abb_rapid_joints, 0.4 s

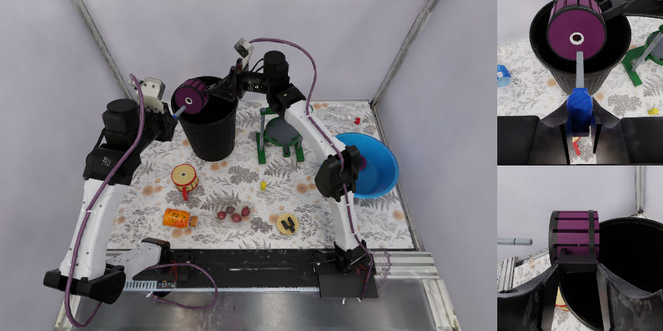R joints 31 126 129 -4 -46 18, 449 114 380, 23 97 -1, 92 -22 -32, 42. L joints -13 62 83 -41 3 0, 310 230 393, 91 -25 -33, -27 -96 1, 16. Camera -177 8 961, 51 1 -86, 1 -100 -1
T_ROB_R: MoveAbsJ [30.5,126.3,129.4,-3.6,-46.3,18.3], vmax, fine, tool0;
T_ROB_R: g_MoveTo 42.1;
T_ROB_L: MoveAbsJ [-12.9,61.9,83.2,-40.9,3.1,0.4], vmax, fine, tool0;
T_ROB_L: g_MoveTo 16.0;

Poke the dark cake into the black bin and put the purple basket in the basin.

T_ROB_R: MoveAbsJ [30.4,126.3,129.0,-3.6,-46.0,19.5], vmax, fine, tool0;
T_ROB_R: g_MoveTo 0.0;
T_ROB_L: MoveAbsJ [-13.0,61.6,82.9,-40.8,2.7,0.4], vmax, fine, tool0;
T_ROB_L: g_MoveTo 0.0;
